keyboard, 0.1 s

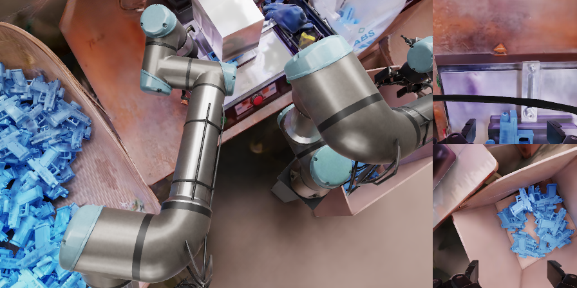R 544 993 404, -22 97 -12, 97 21 -15, 87. L -55 943 476, 25 96 14, -49 0 87, 87. Camera 1587, 0 97 23, 100 0 0

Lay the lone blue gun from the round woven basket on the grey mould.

esc
